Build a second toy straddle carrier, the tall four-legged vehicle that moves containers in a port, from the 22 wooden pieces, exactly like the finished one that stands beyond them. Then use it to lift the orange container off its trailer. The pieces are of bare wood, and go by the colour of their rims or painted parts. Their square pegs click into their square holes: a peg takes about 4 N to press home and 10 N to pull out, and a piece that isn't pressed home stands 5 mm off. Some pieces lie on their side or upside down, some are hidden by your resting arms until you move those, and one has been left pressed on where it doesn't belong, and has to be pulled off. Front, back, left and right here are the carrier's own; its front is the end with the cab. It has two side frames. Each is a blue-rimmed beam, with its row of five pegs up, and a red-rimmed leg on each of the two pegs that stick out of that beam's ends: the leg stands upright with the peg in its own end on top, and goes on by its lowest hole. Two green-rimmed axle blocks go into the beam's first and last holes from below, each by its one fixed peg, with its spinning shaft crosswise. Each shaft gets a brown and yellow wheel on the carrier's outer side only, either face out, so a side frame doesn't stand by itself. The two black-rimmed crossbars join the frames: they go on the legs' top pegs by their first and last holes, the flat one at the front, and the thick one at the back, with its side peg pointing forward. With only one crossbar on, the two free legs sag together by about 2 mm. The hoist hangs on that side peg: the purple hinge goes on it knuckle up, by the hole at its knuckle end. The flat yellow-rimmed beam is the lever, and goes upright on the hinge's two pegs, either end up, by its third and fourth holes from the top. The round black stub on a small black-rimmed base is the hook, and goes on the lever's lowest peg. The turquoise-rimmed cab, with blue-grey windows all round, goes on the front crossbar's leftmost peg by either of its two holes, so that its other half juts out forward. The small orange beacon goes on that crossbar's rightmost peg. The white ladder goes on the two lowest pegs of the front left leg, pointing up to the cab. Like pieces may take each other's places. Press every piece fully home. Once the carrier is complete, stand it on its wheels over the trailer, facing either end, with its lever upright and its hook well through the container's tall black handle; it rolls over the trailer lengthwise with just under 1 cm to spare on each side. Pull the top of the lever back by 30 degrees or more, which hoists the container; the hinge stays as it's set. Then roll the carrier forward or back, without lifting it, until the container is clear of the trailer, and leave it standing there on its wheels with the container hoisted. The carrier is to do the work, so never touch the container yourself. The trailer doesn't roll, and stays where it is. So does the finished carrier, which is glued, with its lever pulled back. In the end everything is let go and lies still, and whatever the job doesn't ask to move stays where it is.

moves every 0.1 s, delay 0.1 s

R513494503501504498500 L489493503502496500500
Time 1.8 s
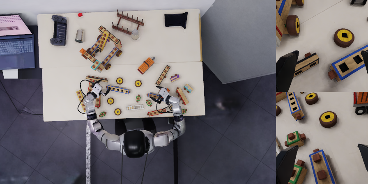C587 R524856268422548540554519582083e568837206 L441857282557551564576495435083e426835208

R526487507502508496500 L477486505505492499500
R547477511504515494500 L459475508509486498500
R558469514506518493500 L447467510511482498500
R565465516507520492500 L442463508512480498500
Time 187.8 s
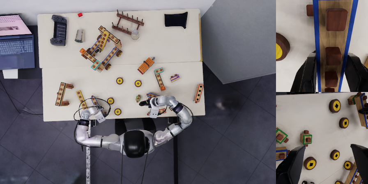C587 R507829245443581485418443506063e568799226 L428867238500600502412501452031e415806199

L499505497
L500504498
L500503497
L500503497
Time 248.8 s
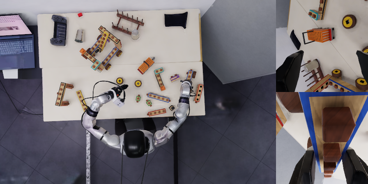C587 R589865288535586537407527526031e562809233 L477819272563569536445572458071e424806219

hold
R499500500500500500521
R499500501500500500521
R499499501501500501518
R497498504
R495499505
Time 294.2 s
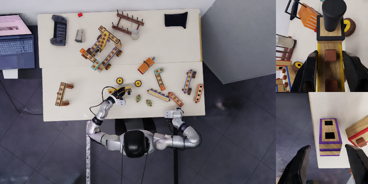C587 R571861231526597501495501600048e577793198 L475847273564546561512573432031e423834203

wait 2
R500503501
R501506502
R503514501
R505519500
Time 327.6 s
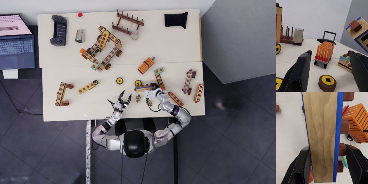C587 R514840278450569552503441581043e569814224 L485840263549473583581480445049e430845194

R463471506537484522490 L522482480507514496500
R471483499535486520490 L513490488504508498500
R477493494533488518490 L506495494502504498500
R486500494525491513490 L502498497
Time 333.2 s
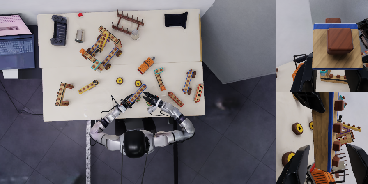C587 R504830259409514538503409542051e576818208 L491829258577467555563526427032e426838201

R479479462502473505500 L490488478525510523490
R485486471501480504500 L490488478525510523490
R490490479500485503500 L489488479525510523490
R495495489499492502500 L489488479525510523490
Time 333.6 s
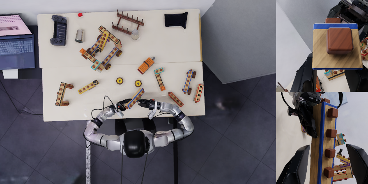C587 R497824248401509512496408538051e575819211 L489826250591479534540563433032e419828200

R499498496498497501500 L488488480525510523490
L489489482523509520490
L489489485521508518490
L491491490515505513490
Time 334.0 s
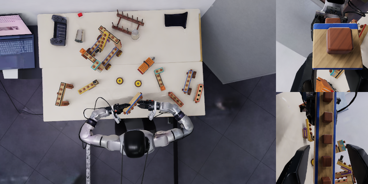C587 R497823247401508509496408538051e575819212 L485822241599499516509588453032e416819199

L493492494511503509490
L495494499506500504490
L496496503503498501490
L496496505
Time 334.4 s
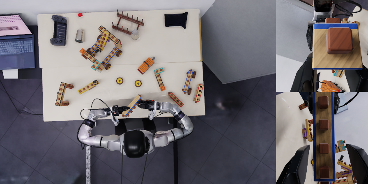C587 R497823247401508509496408539051e575819212 L485821239599504513501592460032e415816198

L496496506
L496496506
L496497506
L496497505
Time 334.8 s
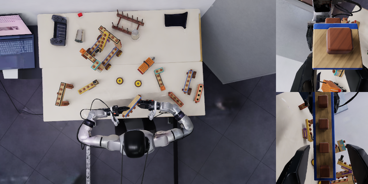C587 R497823247401508509496408539051e575819212 L484821240599504514502592461032e415815198

L497498504
L499498503
L499499502
hold
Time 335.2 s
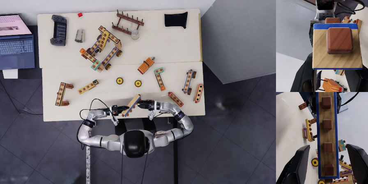C587 R497823247401508509496408540051e575819212 L484820240599503515504592460032e415815198

hold
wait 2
R497500501
R494500503501500499500
R486500503
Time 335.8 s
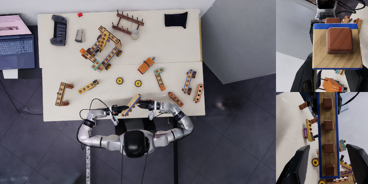C587 R496823248401508509496408540051e574820213 L484820241599503515503592460032e415815198

R480501502
R478503501
R480503501
R485503501
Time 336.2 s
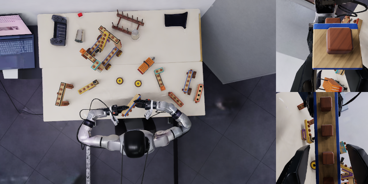C587 R489824248401508509496408540051e571823216 L484820241599503515503592460032e415815198

R489502500
R493501500501500500460
R496500499502499500460
R497499499502499500464
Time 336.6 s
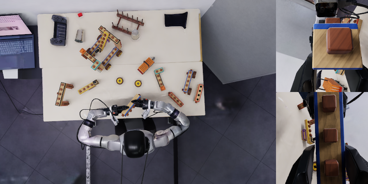C587 R487824249401509510496409540032e570824218 L484821240599503515503592460032e415815198

R498499498502499500470
R498499498502499500470
R498498498502499500470
R498498498
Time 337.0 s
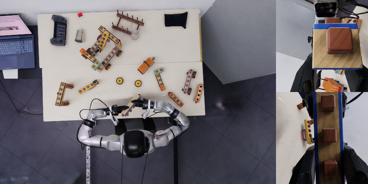C587 R487824249401509510496408540032e570824218 L484821241599503515503592460032e415815198

R498498498
R498499498
R499499498
R499499497
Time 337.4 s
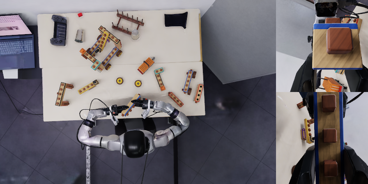C587 R487824249401509510496408539031e570824218 L483821241599503516503592460032e415815198

R499499497
R499499497
R499499498
R499499498
R499499498
R499499497
R499499497
R499499498
R499499498 L501500499500501500521
R499499498 L501500499500501500521
R499499498 L501500499500501500517
R501499503 L500503500
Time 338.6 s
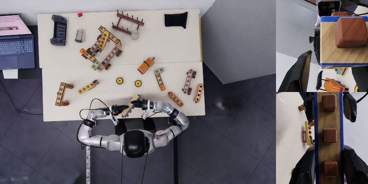C587 R486824248401509508495408538031e570825218 L484820241599502515504592461051e415815198

R501500503 L500502500
R501499502
R501499502
R508503503496501494490 L493501499
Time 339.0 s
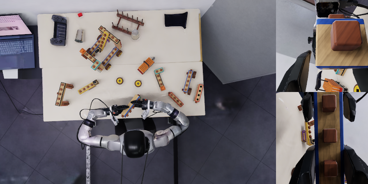C587 R486824248401509509495408538031e570823218 L484820240599503514503592460051e415815198

R515505503492501489490 L485500498
R523511504486501480490 L478500498
R527513503482501476490 L474497498
R525519503479501472490 L478497498
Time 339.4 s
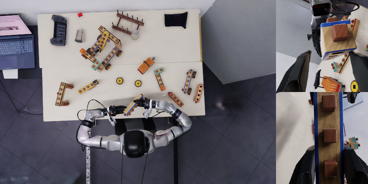C587 R495828250407536507473419552031e572816218 L477821239599503514503591460051e415813196

R522524502477501472490 L483497498
R518530503477502471490 L491498499
R518534503477504470490 L495499500
R514537502477504470490 L498500501
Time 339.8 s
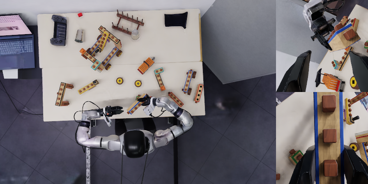C587 R500837250425566495449447568031e570811224 L474820239599503514503592460051e414812196

R511539501477504469490 L498500501
R506544500477503469490 L498500501
R503547501478504467490
R503544502483504473490
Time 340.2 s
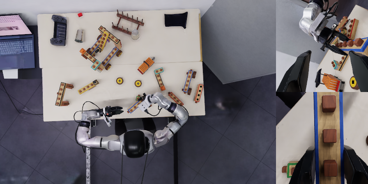C587 R499849249448582477438483577031e563812232 L474820238599503514503592460051e414812195

R504537503489504480490
R506526503495503489490
R504516503499501494490
R503507504
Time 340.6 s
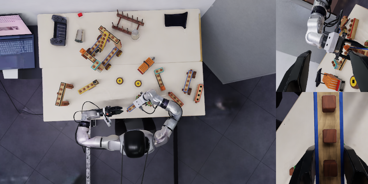C587 R500859250462587470440501580031e555814237 L474820239599503514503592460051e414812195

R501504502
R501501502
hold
hold
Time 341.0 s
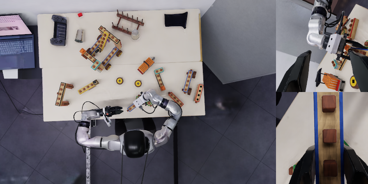C587 R500860250462588470439501580031e555815237 L474820239599503514503592460051e414812195

hold
hold
hold
hold
hold
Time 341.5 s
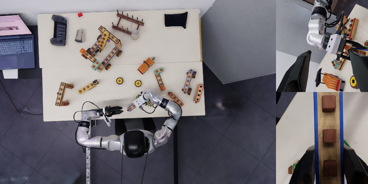C587 R500860250463588470439501580031e556815236 L474820239599503514503592460051e414812195

R503500497
R506500493
R510500486
R513500483
R514500480
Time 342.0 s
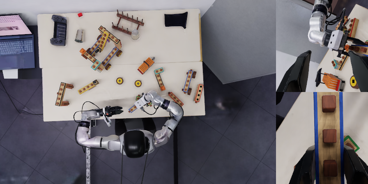C587 R505861246464588471439501579031e559814234 L474820239599503514503592460051e414812195

R513500479
R508503484
R504506490
R502507494
